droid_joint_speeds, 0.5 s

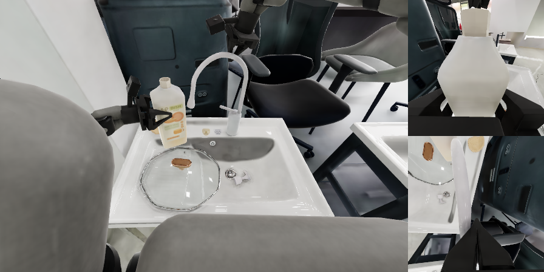R joints -93 23 -65 -67 14 16 -75, 612 -20 306, 18 24 -95, 92 29 25, 0. L joints -50 81 -72 -104 68 -31 -44, 483 190 189, 44 -88 -15, -89 -45 0, 61. Torso joints 560. Base. Camera 65 58 500, 69 2 -72, 2 -100 0

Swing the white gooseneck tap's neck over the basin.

[-0.12, 0.18, -0.12, -0.31, 0.03, -0.09, -0.25, 1.00, 0.00, -0.04, 0.01, 0.03, 0.00, 0.01, 0.00, 0.77, 0.000, 0.000, 0.000, 0.002]
